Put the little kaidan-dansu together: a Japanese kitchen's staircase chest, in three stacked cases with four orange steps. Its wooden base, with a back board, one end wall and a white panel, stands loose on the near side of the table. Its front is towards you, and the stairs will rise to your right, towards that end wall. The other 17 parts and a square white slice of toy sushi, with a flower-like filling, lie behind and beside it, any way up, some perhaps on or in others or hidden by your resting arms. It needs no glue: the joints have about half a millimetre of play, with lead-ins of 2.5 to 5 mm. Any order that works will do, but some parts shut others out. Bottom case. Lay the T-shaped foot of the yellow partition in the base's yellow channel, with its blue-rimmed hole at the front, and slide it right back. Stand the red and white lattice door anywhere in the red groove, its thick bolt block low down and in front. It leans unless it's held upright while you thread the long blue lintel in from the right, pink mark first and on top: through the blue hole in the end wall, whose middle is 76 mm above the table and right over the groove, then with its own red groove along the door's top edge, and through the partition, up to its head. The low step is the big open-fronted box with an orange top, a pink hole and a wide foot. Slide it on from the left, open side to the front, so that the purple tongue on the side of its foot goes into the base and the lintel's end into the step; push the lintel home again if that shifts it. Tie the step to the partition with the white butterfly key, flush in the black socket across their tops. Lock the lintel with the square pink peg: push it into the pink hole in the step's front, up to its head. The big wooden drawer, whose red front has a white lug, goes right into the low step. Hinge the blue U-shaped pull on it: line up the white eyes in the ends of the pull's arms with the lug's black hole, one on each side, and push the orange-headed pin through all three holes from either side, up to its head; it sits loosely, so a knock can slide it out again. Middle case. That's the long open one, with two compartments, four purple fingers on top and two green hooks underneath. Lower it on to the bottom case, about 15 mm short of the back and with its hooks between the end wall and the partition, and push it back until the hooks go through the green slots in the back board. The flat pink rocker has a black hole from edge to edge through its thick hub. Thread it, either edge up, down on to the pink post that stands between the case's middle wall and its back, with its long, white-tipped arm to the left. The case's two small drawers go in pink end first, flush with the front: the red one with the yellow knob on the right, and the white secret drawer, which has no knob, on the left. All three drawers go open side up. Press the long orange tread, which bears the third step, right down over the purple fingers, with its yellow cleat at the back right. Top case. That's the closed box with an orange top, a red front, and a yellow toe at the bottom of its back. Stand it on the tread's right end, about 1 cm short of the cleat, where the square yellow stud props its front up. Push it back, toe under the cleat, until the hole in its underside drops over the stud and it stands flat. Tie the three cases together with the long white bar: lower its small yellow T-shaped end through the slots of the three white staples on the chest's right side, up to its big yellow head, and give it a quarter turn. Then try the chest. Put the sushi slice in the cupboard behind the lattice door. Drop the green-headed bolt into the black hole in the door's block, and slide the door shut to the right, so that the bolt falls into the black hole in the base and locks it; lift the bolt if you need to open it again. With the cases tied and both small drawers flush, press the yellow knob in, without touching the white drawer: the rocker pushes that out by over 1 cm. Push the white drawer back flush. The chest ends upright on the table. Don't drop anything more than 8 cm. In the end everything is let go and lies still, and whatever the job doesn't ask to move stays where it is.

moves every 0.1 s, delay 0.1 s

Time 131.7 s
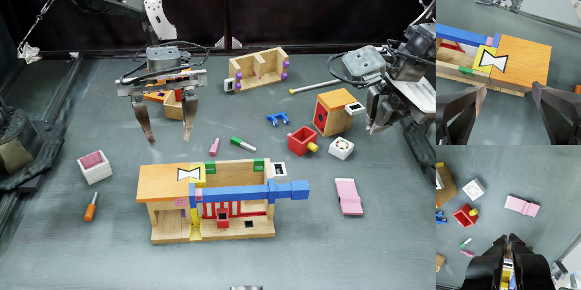C544 R563610369472596503522509403000 L478614369511578438596508527050

R475520475504490510500 L481486504506488504500
R474520475504490510500 L480487504506488505500
R474520476504489510500 L480488503505488505500
R472519479503489510500 L478489503506487505500
R470520481503489510500 L476489504506486505500
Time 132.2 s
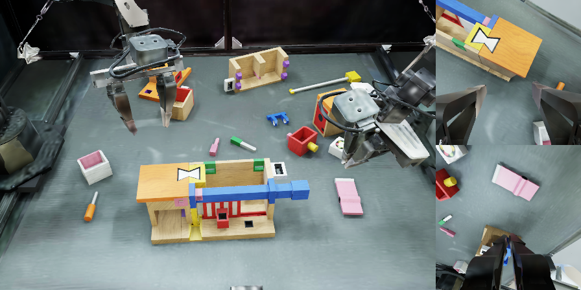C544 R551619358458591502534518408000 L470610373516584448587513547050

R476516486502491509500 L480491502505489504500
R479512491501494506500 L478491503506488505500
R482510495501497503500 L474490505507485507500
R487505498 L470489506508483508500
R491499500 L469489507509483508500
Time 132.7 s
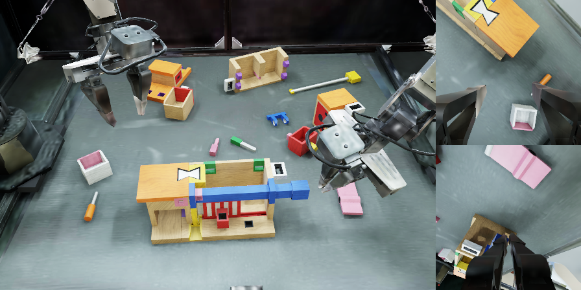C544 R542627352450587500543525413000 L460607377518590460572515567050

R494495500 L468491507509483508500
R496494500 L468491508509483508500
R496494500 L469492508508483508500
R496494500 L469493509509482509500
R497494500 L469493510509482509500
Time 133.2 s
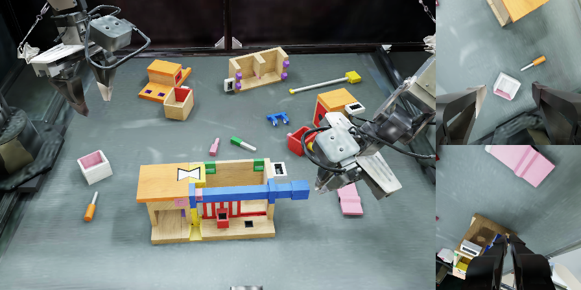C544 R540628352450587500543525413000 L445602382515596478544513589050

R498496500 L468493510509483509500
R499497500 L480495506506489505500
L483496506505490505500
L483496507505490506500
L482496508506489506500
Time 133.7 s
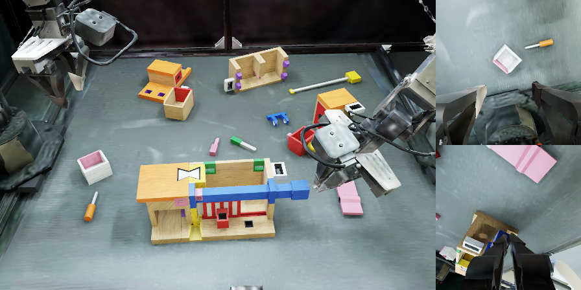C544 R539627352449586500542525413000 L434600386509599490522508597050

L489497504504494504500
L491498504503495503500
L492497505503494503500
L493497505503494503500
L494497505503494503500
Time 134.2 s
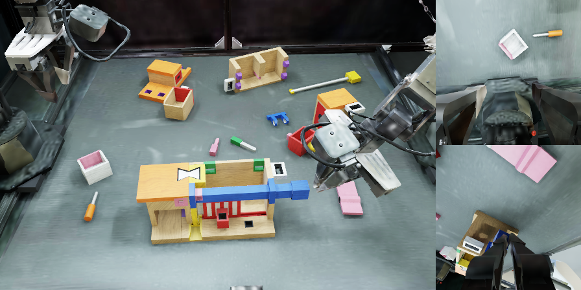C544 R539627352449586500542525413000 L429599388504600496510504599050

L494496505503494503500
L494496505503495502500
L495496505503495502500
L498496503502496501500
L501497502502497500500
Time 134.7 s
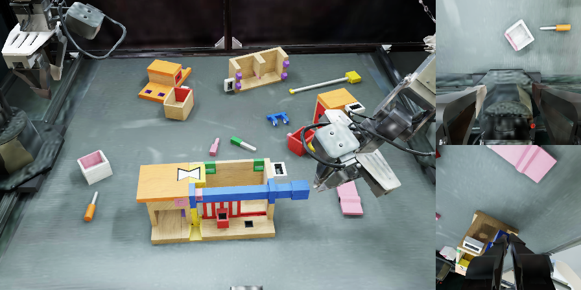C544 R539627352449586500542525413000 L425598390501600499504501600050

L502497501
L503497500
L503498500
L503498500
L502498499
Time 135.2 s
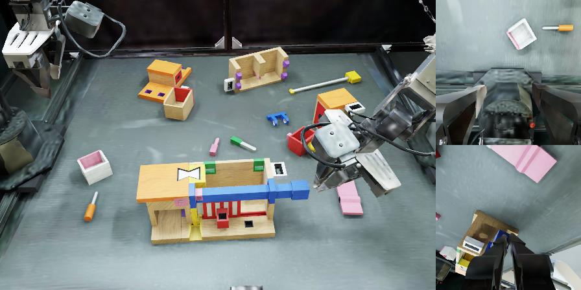C544 R539627352449586500542525413000 L425598391500600500501500600050

L502498499
L502499499
hold
hold
hold
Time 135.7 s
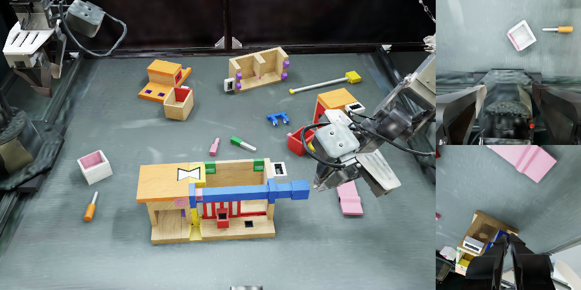C544 R539627352449586500542525413000 L426597390501600501501499600050

hold
R498502500
R497504500
R495505500
R494506499
R492504499
R490502499
R491500499
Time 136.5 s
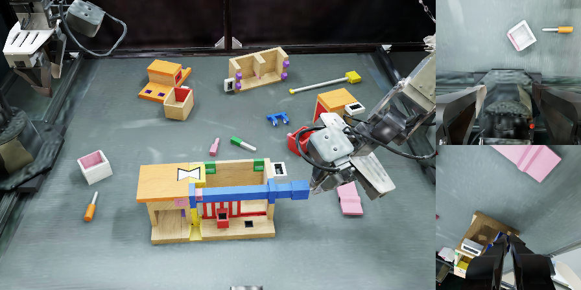C544 R538628352449586500542525413000 L426597390501600501501499600050

R491500498
R491500498
R492500498
R492500499
R491500499
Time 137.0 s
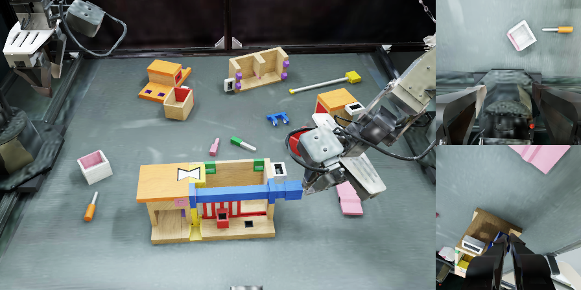C544 R534629352449586500542525413000 L426597390501600501501499600050

R491501499
R491500499
R491500499
R492500499
R492499498
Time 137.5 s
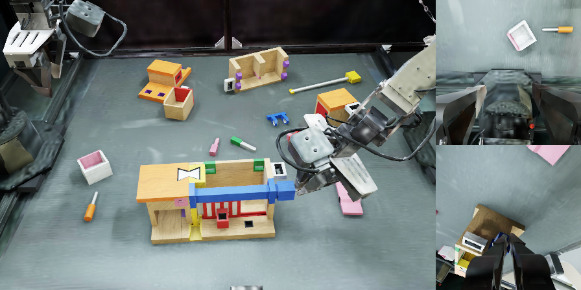C544 R531629352449586500542525413000 L426597390501600501501499600050

R492500498
R494499498
R495499499
R495498499
R495498499
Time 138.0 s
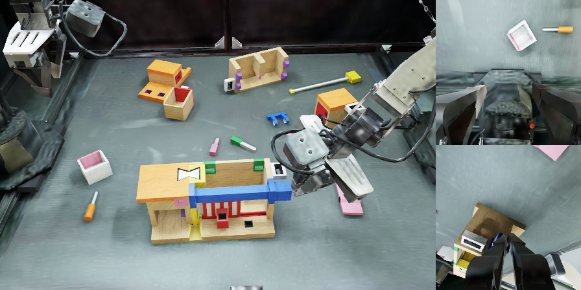C544 R530629352450587500542524412000 L426597390501600501501499600050

R496498500
R500500500500500500500
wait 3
R502500499 L501501501500500501500
R506500499500498500500 L501502501
R514495500500499499500 L510507512498494504500
R522491501500500498500 L518512522496488505500
R521493501 L517510521497488504500
R526491507499503495500 L517509521497488503477
R530488515499506492500 L519509521497488503477
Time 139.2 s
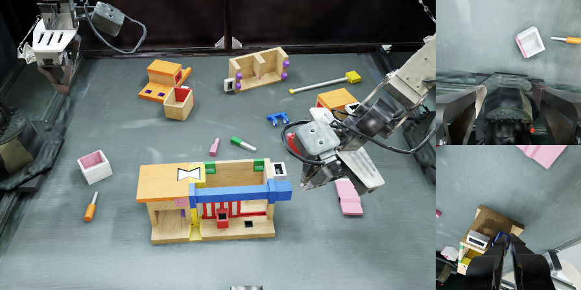C544 R535625353451587500541523412000 L430601396495600497490502599045

R533485519498508491500 L521509525496486504487
R533484522498510490500 L522509527496485504500
R533484524497510489500 L522509527496485504500
R530486521497509490500 L520508524497487504500
R531487522497509490500 L520508523497487503500
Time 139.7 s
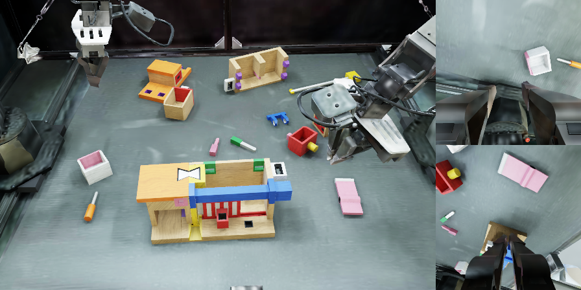C544 R546617360462592503532516406000 L439606406489599490469506595028

R533487522498509490500 L520508523497486504500
R535487524498509490500 L521509525497485504500
R536488525498508490500 L521509526496484504500
R535489526498508489500 L521509526496484504500
R535489525498509489500 L520508526496485504500
